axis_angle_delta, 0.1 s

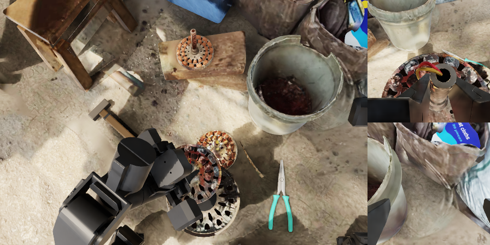R 351 -317 283, 76 -2 -65, -3 -100 0, 86. L 172 119 367, 37 -64 -68, -86 -50 0, 12. Camera 75 86 980, 30 8 -95, 2 -100 -8

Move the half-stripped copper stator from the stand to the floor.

right rotation: -0.15 -0.83 0.53 0.1; gripper: 8.6
left position: 2.0 1.1 2.3; rotation: -0.16 -0.12 0.98 4.4; gripper: 0.0
